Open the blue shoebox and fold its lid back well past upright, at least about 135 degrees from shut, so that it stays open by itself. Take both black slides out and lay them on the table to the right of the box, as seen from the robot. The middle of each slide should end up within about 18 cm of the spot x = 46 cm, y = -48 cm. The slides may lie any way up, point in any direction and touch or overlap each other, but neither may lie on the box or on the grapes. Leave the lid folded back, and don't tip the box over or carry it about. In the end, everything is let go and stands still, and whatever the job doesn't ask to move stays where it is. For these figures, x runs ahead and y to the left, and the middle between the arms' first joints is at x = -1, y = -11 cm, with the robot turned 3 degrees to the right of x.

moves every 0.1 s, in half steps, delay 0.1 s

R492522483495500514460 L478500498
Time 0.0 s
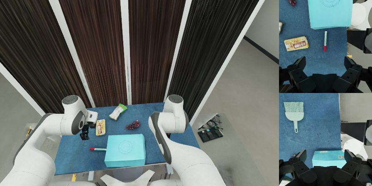C547 R543701354499600500500500400085e544616235 L419699350500600501501501400085e419617230

R485542468489498527460 L456500498
R478562452484496541460 L434500496
R475576441482496546460 L418500494
R472580439479496548460 L414500492
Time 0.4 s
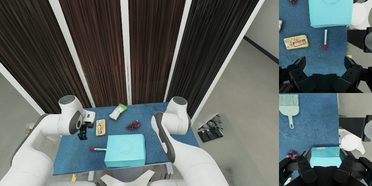C547 R541705350488599496501496400060e546616235 L415699350501600501502501400085e419617230

R468580439479496550460 L414500492
R466578438479496550460 L416500492
R465578440479496550462 L418500492
R467576441481494550471 L418500494
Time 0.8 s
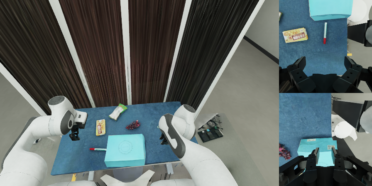C547 R538716342465593487504487401025e550615238 L404699349502600501502501400085e419617230

R467576441481494550480 L418500494
R469574443479496550488 L438502498
R469574445479496550500 L460504500
R471580447482496540500 L478504502
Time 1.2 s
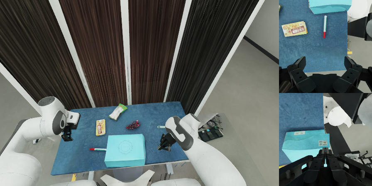C547 R534727334444580478510480402002e554613246 L394699348502600502502502400085e419617230

R474582451485496531500 L486504503
R478576458490498523500 L488504503
R483570468495498514499 L488504501
R488564477497500506499 L488504501
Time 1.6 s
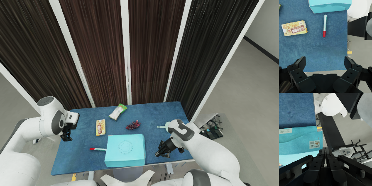C547 R531736326433568472515475404002e555610258 L393699348502600501502501400085e419617231

R490556483 L490502501
R491548485 L490502501
R491542489 L490502501
R493536489 L490502501
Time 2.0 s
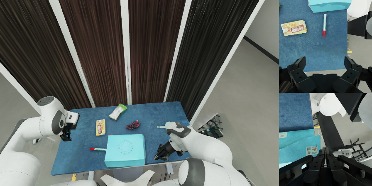C547 R529743323432567470517474405002e555610265 L393699348501600501502501400085e419617231

R495534491 L492502501
R495532489 L492502501
R495532489 L492502501
R495530491 L494502499
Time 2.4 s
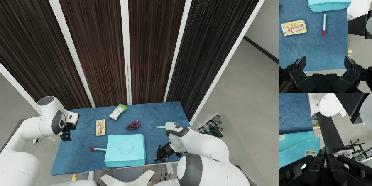C547 R529746322432567470517474405002e554609269 L393699348501600501501501400085e419617231

R497526494 L494502499
R498520496 L494502499
R498516496 L496500500
R498514498 L496500500
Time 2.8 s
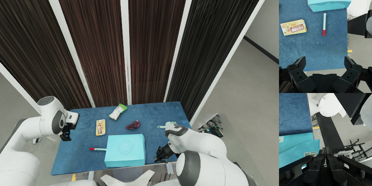C547 R528748322432567470517474405002e554609271 L392699348501600501501501400085e419617232

R498512498
R498512498
R498512498
R498512498
R498512498
R498512498
R498508498
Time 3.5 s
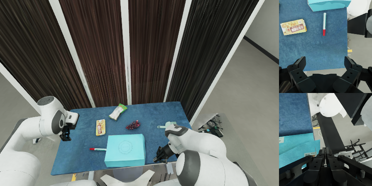C547 R528749322432567471516475405002e554609271 L392699348500600501501501400085e419617232

R500506498
R500502500
hold
hold
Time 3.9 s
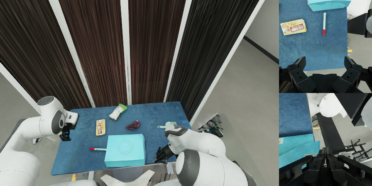C547 R528750321432567471516475405002e554609272 L392699348500600501501501400085e419617232

R492530499
R486558497
R483584490
R481600484
R482606482496494498499
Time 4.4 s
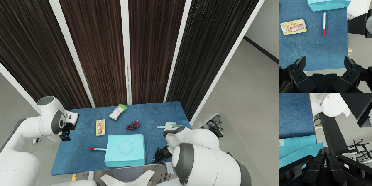C547 R525755321430567474514477404002e552610280 L392699348500600501501501400085e419617232

R481600486494492497499
R488572495494492497499
R478552502496492498499
R469534509498494500499
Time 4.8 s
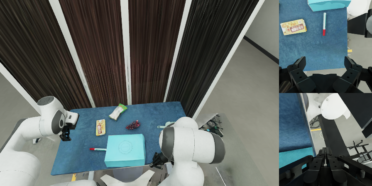C547 R523768318431567472515476404002e544614298 L392699348500600501501501400085e419617232

R461522512
R467514511
R469510509
R473508510
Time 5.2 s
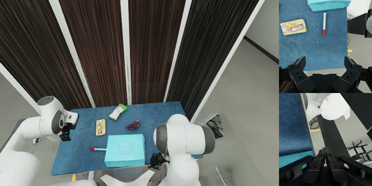C547 R519772318432567471516475404002e540616304 L392699348500600501501501400085e419617232

R473506510
R473506510
R471506509
R471506509
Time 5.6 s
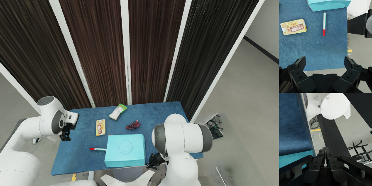C547 R516772318432567471515475404002e539617305 L392699348500600501501501400085e419617232

R473506510
R479504510
R485504511
R489502511
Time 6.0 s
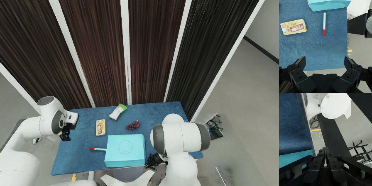C547 R513773317432567471516475404002e537617306 L392699348500600501501501400085e419617232

R491502511
R491500511
R489500511
R489500511
R489500511
R489500511
R489500511
R491500509
R493500505
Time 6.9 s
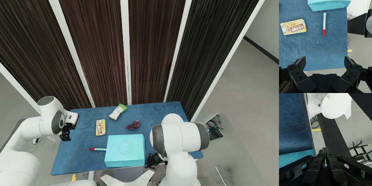C547 R513773318432567471516475404002e537617306 L392699348500600501501501400085e419617232

R498500504
hold
hold
hold
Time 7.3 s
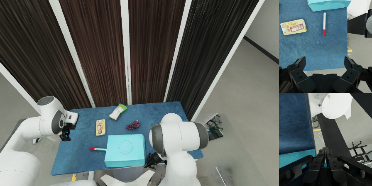C547 R512774319432567470517475405002e536618306 L392699348500600501501501400085e419617232

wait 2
R500482496
R499466494498500500499
R499444488494498499499
R500422482492498499499
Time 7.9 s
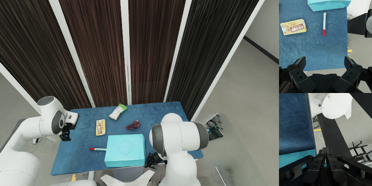C547 R512773319432567470517475405002e537617305 L392699348500600501501501400085e419617232

R498394482492498501499
R498374482492498501499
R495354487492500503499
R492344495494500503499
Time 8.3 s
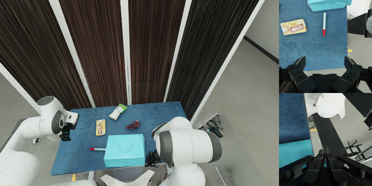C547 R513763318435567464520469407002e543612293 L392699348500600501501501400085e419617232

R491340507
R493344515
R494352526506504501499
R494360538510504501499
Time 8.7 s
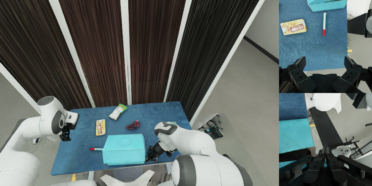C547 R512743322433565463520467408002e551609269 L392699348500600501501501400085e419617232

R495370552514506499499
R494378560516506500499
R495390570518506500499
R497400576518506500499
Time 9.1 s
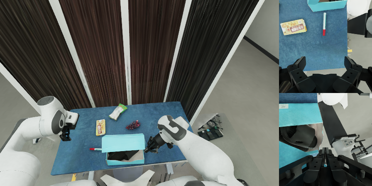C547 R511724332431566471516475404002e555611254 L392699348500600501501501400085e419617232

R495416578516506500499
R493430578514506501499
R488444567510506503499
R487456571510506503499
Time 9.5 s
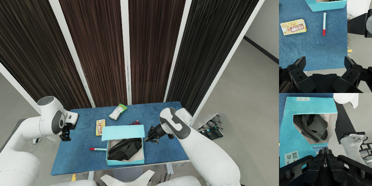C547 R511712345430569481513486402002e555612251 L392699348500600501501501400085e419617232

R487464579510506501499
R489474579510506501499
R488482589514506499499
R489486595516506500499
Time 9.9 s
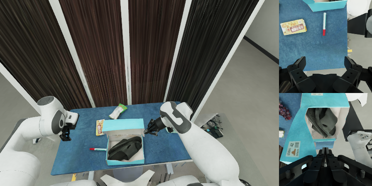C547 R510706356428569488510492401002e555611254 L392699348500600501501501400085e419617232

R490492589516506500499
R491498594516506500499
R491506594516506500499
R492510590514504499499
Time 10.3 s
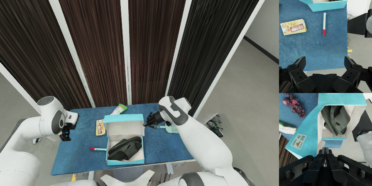C547 R509703368428569496506500400002e553610261 L392699348500600501501501400085e419617232

R494510566510502499499
R497514558508502499499
R497514550506502501499
R498512546506502501499
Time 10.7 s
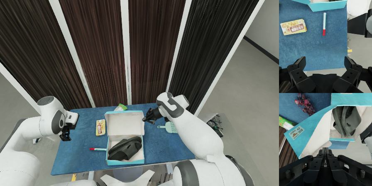C547 R508705378428569501504505400002e551609269 L392699348500600501501501400085e419617232

R498512542
R499510536
R499508532506500499499
R501508530
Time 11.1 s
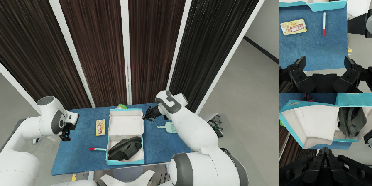C547 R508706383428569502503506400002e549609274 L392699348500600501501501400085e419617232

R501506528
R502506526
R500506522
R500504516
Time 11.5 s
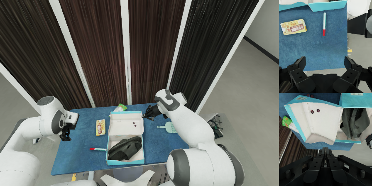C547 R508707386428569503504508400002e548609277 L392699348500600501501501400085e419617232

R501502510
R501500508
R501498506
R502498504
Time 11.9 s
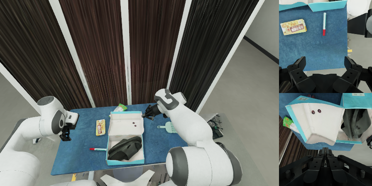C547 R507708387428569503504508400002e548609279 L392699348500600501501501400085e419617232

R502498504
R502500504
R502500504
hold
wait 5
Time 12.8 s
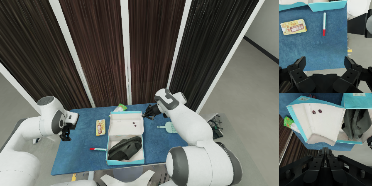C547 R508708388428569503504508400002e548609279 L392699348500600501501501400085e419617232

hold
hold
hold
R475510484497496490540
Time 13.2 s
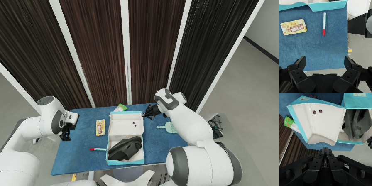C547 R508708388428569503504509400002e548609279 L392699348500600501501501400085e419617232

R453522469494488479540
R445524465492488475540
R436534454491484469540
R435538448489482465535
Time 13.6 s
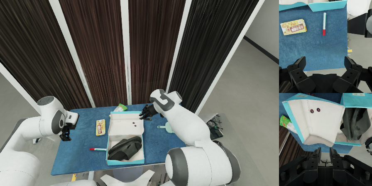C547 R501709386432573499509507401025e547609279 L392699348500600501501501400085e419617232

R450536451489486467527
R448538451489486465519
R446540451489484463510
R456536458491486465500
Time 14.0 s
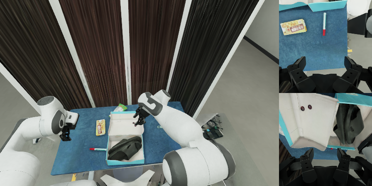C547 R491713380444582490519501402055e544609280 L392699348500600501501501400085e419617232

R450538457489486463500
R448538459490486461500
R455534468491488465500
R449534467491486465500
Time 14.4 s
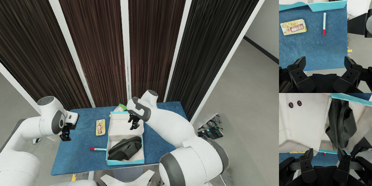C547 R482718372458589482527493404056e541609281 L392699348500600501501501400085e419617232

R445536467489484463500
R456532472491486465500
R451532467489484463500
R447534463488484461500
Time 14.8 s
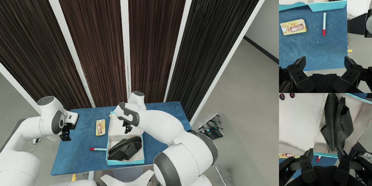C547 R473723367472593477533487407056e536610285 L392699348500600501501501400085e419617232

R457528468487486465500
R451530467487486463500
R449532467488484459500
R460526474489486463500
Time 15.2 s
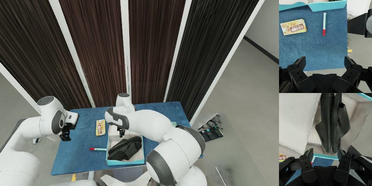C547 R463727361488595471539478411056e529612290 L392699348500600501501501400085e419617232

R452530471490484461500
R454532474490486461500
R462528478491486463500
R477536490495492471500
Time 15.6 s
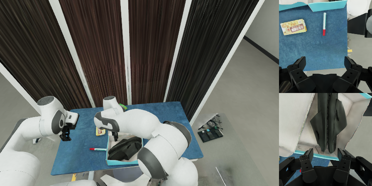C547 R455732355505594466543467416056e521616295 L392699348500600501501501400085e419617232

R492538501496496478500
R507538507498500484500
R513532509499500486500
R513524507501500486500
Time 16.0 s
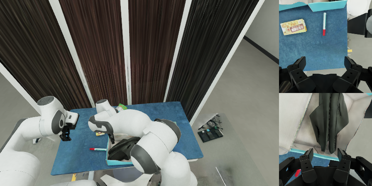C547 R450738353512593464543463418056e515620300 L392699348500600501501501400085e419617232

R511518507501500488500
R509516507503502490500
R507516507503502490500
R507518507503502490500
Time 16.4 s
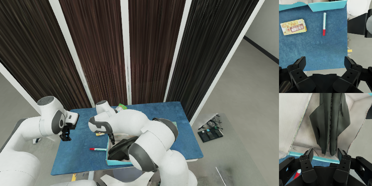C547 R451741353514592463543461419056e514621302 L392699348500600501501501400085e419617232

R505516507505500490500
R505512509505500492500
R505506509505500492500
R507502511505502492500
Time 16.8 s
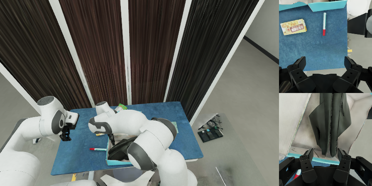C547 R450744352515591462543460419056e513622303 L392699348500600501501501400085e419617232

R507500511507502493500
R509500511507502493500
R509500509505502492500
R509500509505502492500
